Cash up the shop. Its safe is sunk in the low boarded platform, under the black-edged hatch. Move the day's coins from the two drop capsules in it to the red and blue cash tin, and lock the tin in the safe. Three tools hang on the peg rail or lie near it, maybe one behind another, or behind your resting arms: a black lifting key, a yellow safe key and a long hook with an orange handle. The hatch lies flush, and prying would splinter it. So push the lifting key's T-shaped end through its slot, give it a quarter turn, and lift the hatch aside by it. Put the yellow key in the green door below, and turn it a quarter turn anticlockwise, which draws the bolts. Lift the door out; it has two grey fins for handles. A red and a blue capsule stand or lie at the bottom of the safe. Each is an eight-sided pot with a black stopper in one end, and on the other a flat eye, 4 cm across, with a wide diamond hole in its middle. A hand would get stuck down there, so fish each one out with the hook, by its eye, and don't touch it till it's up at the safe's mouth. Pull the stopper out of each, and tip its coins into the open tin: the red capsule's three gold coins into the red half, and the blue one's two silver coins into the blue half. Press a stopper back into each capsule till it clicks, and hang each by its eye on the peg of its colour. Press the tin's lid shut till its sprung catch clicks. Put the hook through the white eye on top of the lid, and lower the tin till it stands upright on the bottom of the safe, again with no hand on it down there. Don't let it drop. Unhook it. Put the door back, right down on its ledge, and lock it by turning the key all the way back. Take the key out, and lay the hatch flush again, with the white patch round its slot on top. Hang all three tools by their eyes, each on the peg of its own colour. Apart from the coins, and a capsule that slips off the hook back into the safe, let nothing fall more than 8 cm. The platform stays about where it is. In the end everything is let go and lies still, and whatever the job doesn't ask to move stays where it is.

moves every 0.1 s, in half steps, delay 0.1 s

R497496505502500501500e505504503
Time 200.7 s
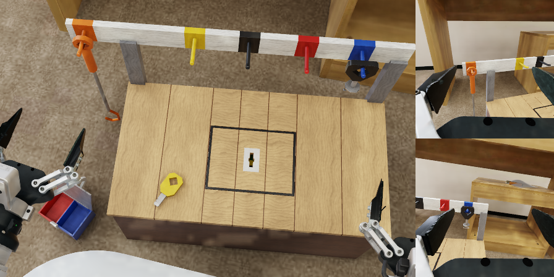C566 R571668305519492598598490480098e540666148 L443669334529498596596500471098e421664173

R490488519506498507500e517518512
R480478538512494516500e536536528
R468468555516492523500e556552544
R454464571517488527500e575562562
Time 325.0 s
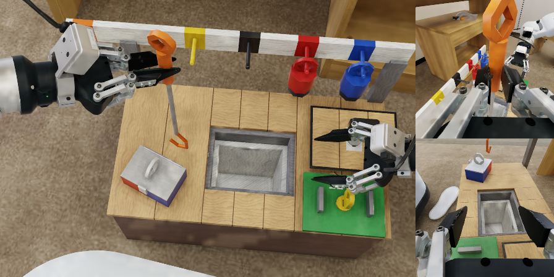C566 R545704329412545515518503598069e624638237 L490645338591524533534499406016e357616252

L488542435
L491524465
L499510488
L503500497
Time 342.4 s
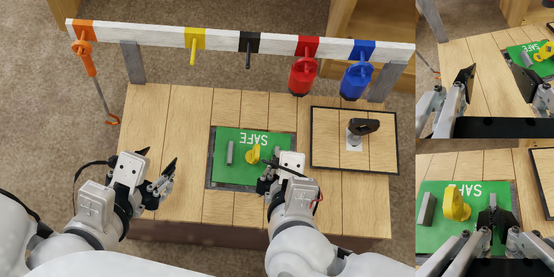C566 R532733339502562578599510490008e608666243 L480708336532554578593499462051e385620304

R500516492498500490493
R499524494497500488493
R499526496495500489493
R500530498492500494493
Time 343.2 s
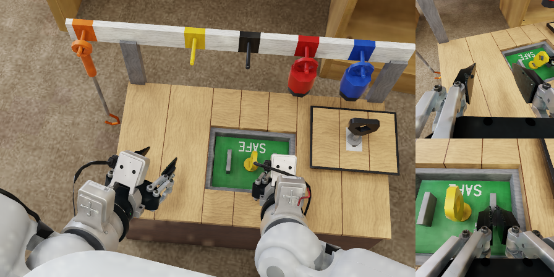C566 R532740339506567574599503490008e605668246 L480708336532554578593499462051e385620304

R500526502
R500516500
R500508498
R500504498
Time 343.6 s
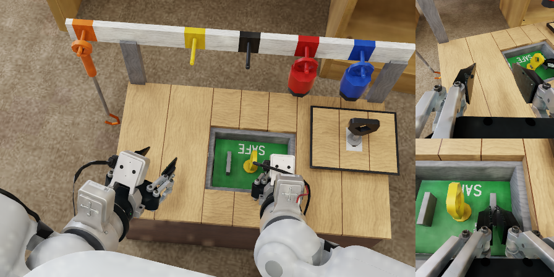C566 R532744339506569572599503490008e604669246 L480708336532554578593499462051e385620304

R500504498
R500504498
R500504498
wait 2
R500504498498500500514
R500502498498500500513
R500502498498500500510
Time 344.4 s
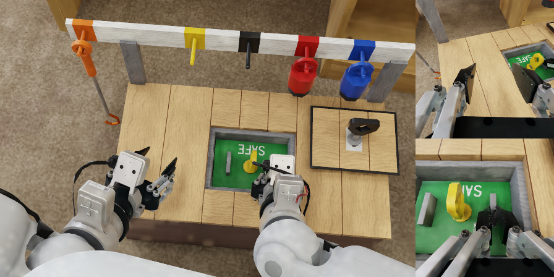C566 R532744339506569573599503489013e603669246 L480708336532554578593499462051e385620304

hold
hold
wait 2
R498476476
R496450451
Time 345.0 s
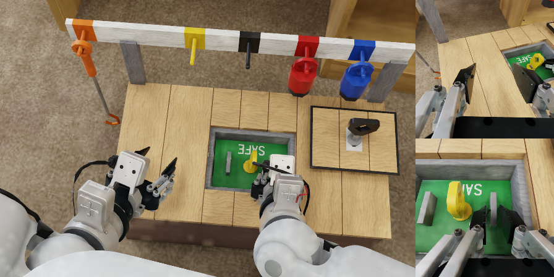C566 R532743338506569572599503489019e605668246 L480708336532554578593499462051e385620304

R491440455498472500500
R489444472496446499500
R510446491499440496500
R509450502499436496500
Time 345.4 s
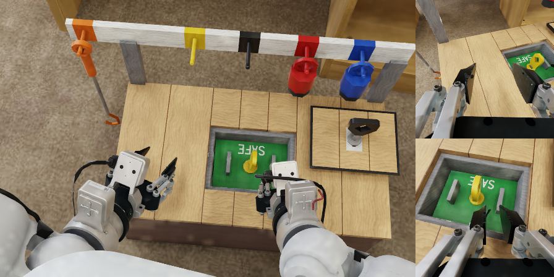C566 R529733331487571569599503515019e614658241 L480708336532554578593499462051e385620304

R513458503499436494500
R517460510499438494500
R518478516499438496500
R516490525501438496500
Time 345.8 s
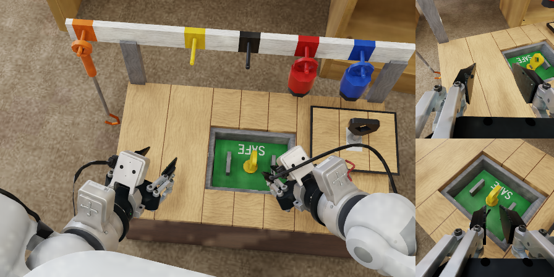C566 R528725331456572553579503561019e623642240 L480708336532554578593499462051e385620304

R517508529501440496500e494456559
R510512533501438498500e480468579
R512518532501440496500
R511518534501444498500
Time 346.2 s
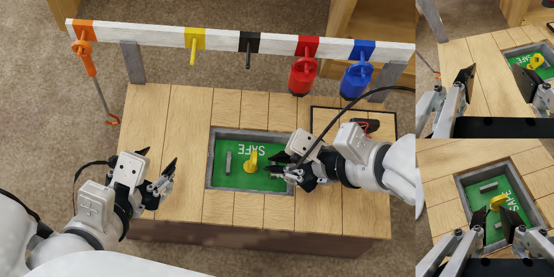C566 R528725335436572527542503591019e621634251 L480708336532554578593499462051e385620304

R507516529501454498500
R509514527501464498500
R506508515501480498500
R507506511
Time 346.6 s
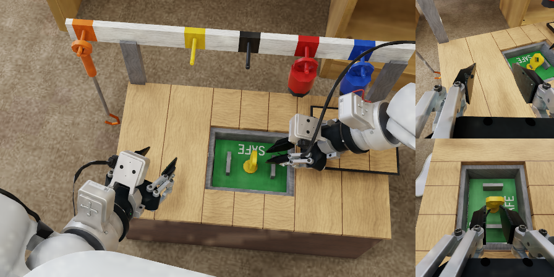C566 R529727340431572507512502599019e614634264 L480708336532554578593499462051e385620304

R502502501
R502502500
hold
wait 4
R486518501500500500533
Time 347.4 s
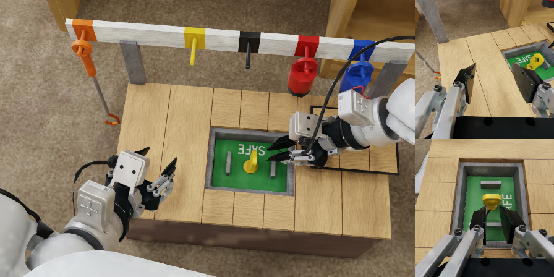C566 R529728340432573506511502599019e613634265 L480708336532554578593499462051e385620304

R474534502500500500533
R467542500498498500523
R471540499498498500507
R474534502
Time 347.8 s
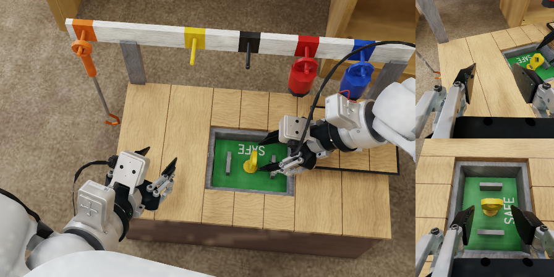C566 R525733341432573506510502599051e610637268 L480708336532554578593499462051e385620304

R475532500
R485520499
R495510497
R500504500
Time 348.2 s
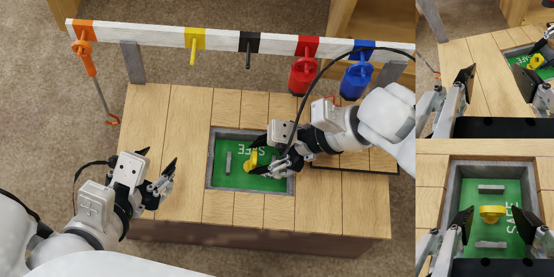C566 R521738342431573505510502600052e607640270 L480708336532554578593499462051e385620304

hold
hold
R500502498
R500502498
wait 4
R500500500500500500460
R500500500500500500460
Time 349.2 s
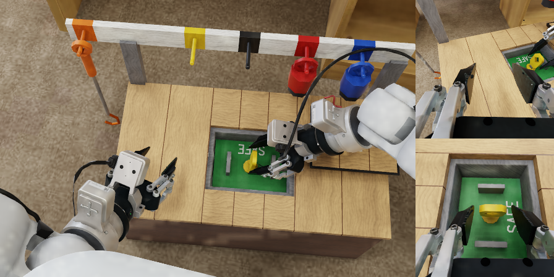C566 R521738342432573506510502599047e607640270 L480708336532554578593499462051e385620304

R500500500500500500460
R500500500500500500469
R500500500500500500469
R500500500500500500469
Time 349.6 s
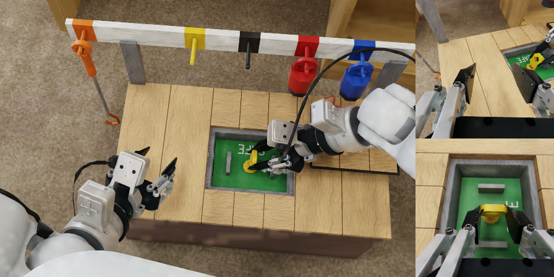C566 R521738342432573506510502599032e607640269 L480708336532554578593499462051e385620304

R500500500500520500490
R500500502500538500490
R500500500500554500490
R502500501500564500490
R502500500502568500490
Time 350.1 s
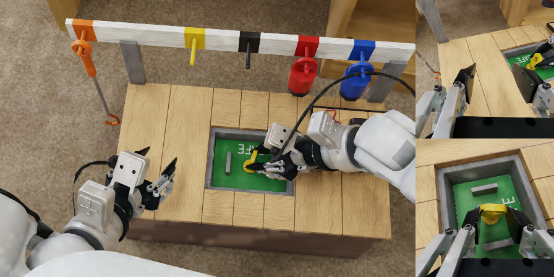C566 R521738342436573526540503592032e612642261 L480708336532554578593499462051e385620304

R504500499502568500490
R505500497500566500490
R505500497500566500490
R505500497500566500490
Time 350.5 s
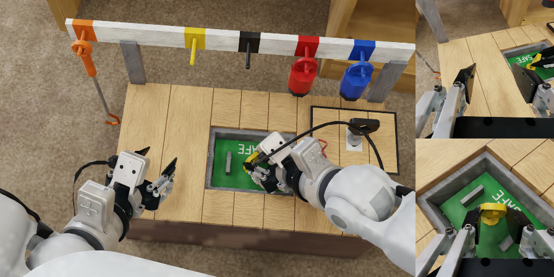C566 R521738341457573554579502561032e614651251 L480708336532554578593499462051e385620304

R503500497500566500490
R501500498500566500490e448570505
R501500498500566500490e435572512
R500502498500554500490
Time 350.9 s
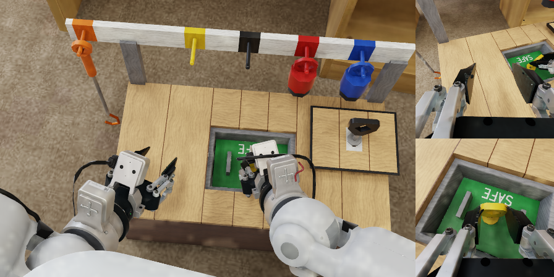C566 R522738340488572568599502516032e606665248 L480708336532554578593499462051e385620304

R500502500498544500490
R500502502498538500490
R500502502500534500490
R500502502500518502490
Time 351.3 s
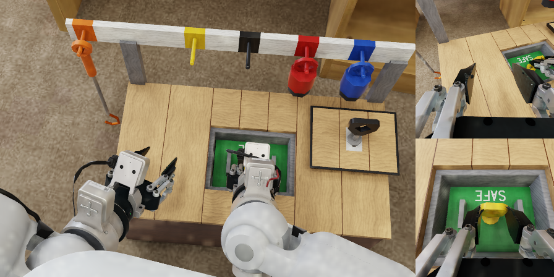C566 R521738340510573568599501484032e594676251 L480708336532554578593499462051e385620304

hold
hold
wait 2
R500498500500494500490 L476492504502504500500
R500496500500488500490 L452482508504508499500
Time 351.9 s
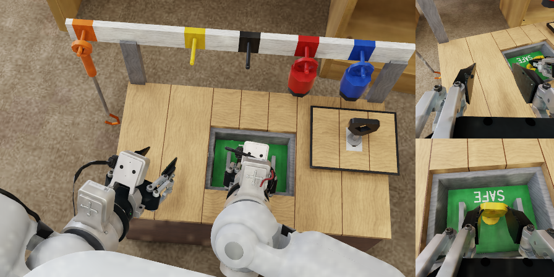C566 R521738340512573568598502480032e592677251 L479707336533553578592499462051e382619301

R500486500500490500490 L420476511504510499500
R500476500500494500490 L410470512505514497500
R500460500 L399468515505512497500
R500450500 L397470517505510497500
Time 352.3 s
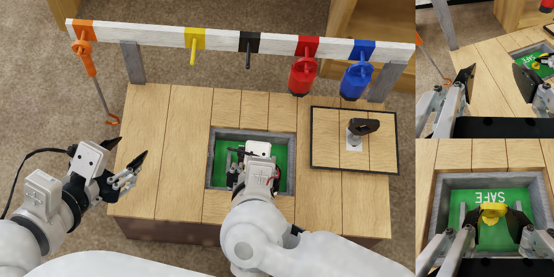C566 R521736340508573568599502485032e594675251 L466702337543550575587499451051e363613271

R488424509502496500490 L394464522505508495500
R474400519 L388460530507508496500
R444388539502492501490 L428474524506504501500
R419390549502486501490 L466494514
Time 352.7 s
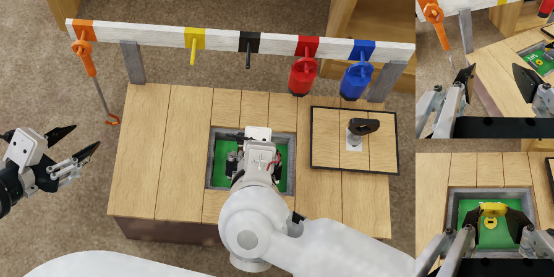C566 R519722341508574567599501487032e593673256 L448696340551546573582498444051e357621224

R414394560502486501490
R417400564502490500490
R425418572502498500490e438442602
R430434575502504501490e438430600
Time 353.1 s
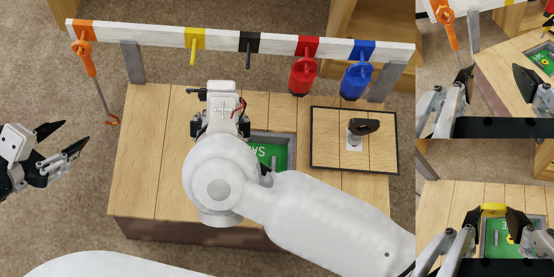C566 R503703352502575567600502494032e582669271 L446695341550546573583499444051e358621222

R455452567505506497490
R463468552503506497490
R479486526e478464534
R493490512e497474519
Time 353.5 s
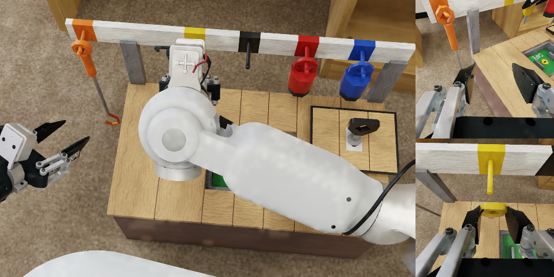C566 R494695363505574567600502490032e573660284 L446695341550546573583499444051e358621222

R499496504
hold
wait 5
R498500511498492500490
R500500525498486499490
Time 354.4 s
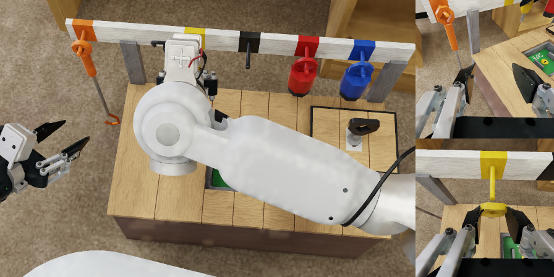C566 R492695364504574568600502492032e573656287 L446695341550546573583499444051e358621222

R513502536500490498490e527446518
R514504540500492500490e526438522
R514506540501494498490
R515512535
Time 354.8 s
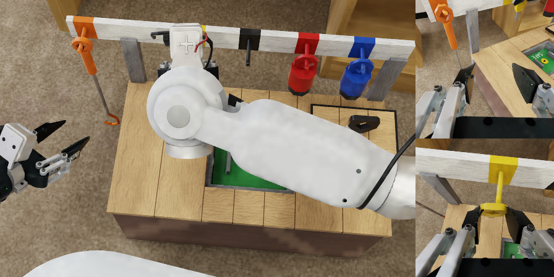C566 R492695369498574567600502501032e576648289 L446695341550546573583499444051e358621222

R513512521e506482507
R511512512e505484505
R510512508
R510512508
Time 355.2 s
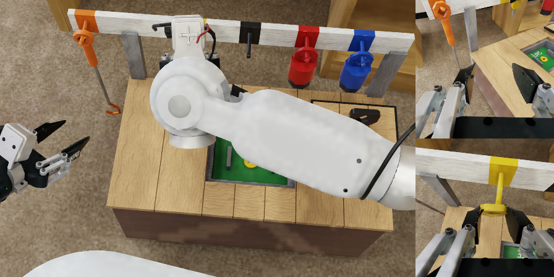C566 R492695372498574567600501501032e577645291 L446695341550546573583499444051e358621222

R510512508
R510512506
R510512506
R510510506
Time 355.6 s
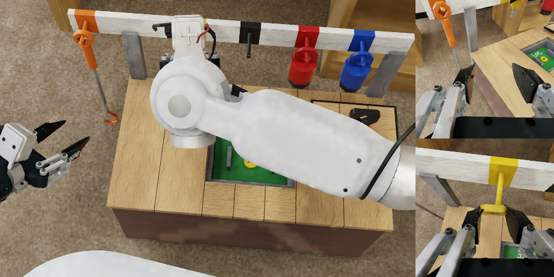C566 R492695372498574567600501502032e577645291 L446695341550546573583499444051e358621222

R510510506
R510510506
R510510506
R510510506
